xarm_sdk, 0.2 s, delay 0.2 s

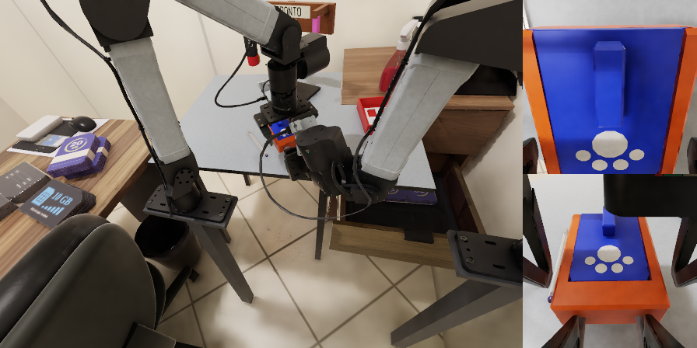R 193 103 43, 77 57 -30, 60 -79 5, 40. L 228 129 56, 11 4 -99, 59 -81 4, 92. Camera -241 4 438, 62 29 -73, 28 -95 -14
right.set_servo_cartesian([193.0, 102.9, 43.5, 170.6, -72.2, 46.3])
right.set_gripper_position(349)
left.set_servo_cartesian([228.1, 128.9, 55.8, 177.9, -6.3, 36.5])
left.set_gripper_position(796)

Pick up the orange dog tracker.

right.set_servo_cartesian([193.7, 104.1, 47.6, 172.1, -72.8, 44.8])
right.set_gripper_position(0)
left.set_servo_cartesian([221.4, 129.0, 105.9, 177.4, -6.8, 36.5])
left.set_gripper_position(793)
